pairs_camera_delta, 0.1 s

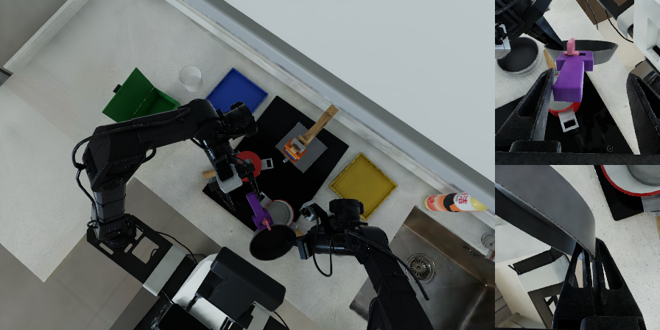R 126 208 739, -61 20 76, 74 -19 64, 4. L -5 81 624, 44 85 28, -89 45 3, 57. Camera 900, 0 -17 -99

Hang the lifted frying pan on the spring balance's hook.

R: position x=-13 y=-2 z=+6 rotation rx=-2.8 ry=+1.6 rz=+1.9 grip=-4 | L: position x=-10 y=+10 z=-28 rotation rx=-0.5 ry=+1.3 rz=-0.2 grip=-3
